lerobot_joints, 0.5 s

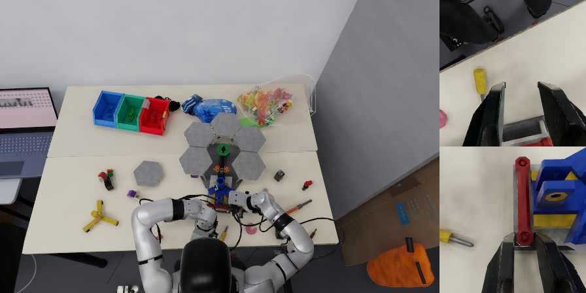R joints -52 -64 49 -3 39 24 52, 280 -75 55, 7 69 -72, 99 -10 -1, 16. L joints -111 36 -99 -11 -6 -33 -68, 178 11 79, -12 2 -99, 40 92 -3, 28. Camera -16 -21 1102, 47 -2 -88, -1 -100 1
{"right_j1.pos": -52.3, "right_j2.pos": -63.7, "right_j3.pos": 49.4, "right_j4.pos": -3.2, "right_j5.pos": 38.7, "right_j6.pos": 24.5, "right_j7.pos": 52.3, "right_grip.pos": 20, "left_j1.pos": -111.2, "left_j2.pos": 36.3, "left_j3.pos": -98.6, "left_j4.pos": -11.2, "left_j5.pos": -6.2, "left_j6.pos": -33.2, "left_j7.pos": -68.4, "left_grip.pos": 34}

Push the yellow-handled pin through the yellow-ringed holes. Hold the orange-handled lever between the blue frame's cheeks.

{"right_j1.pos": -52.4, "right_j2.pos": -65.9, "right_j3.pos": 48.7, "right_j4.pos": -3.3, "right_j5.pos": 39.5, "right_j6.pos": 23.8, "right_j7.pos": 54.0, "right_grip.pos": 30, "left_j1.pos": -111.2, "left_j2.pos": 35.6, "left_j3.pos": -98.5, "left_j4.pos": -10.7, "left_j5.pos": -6.4, "left_j6.pos": -33.1, "left_j7.pos": -68.5, "left_grip.pos": 34}
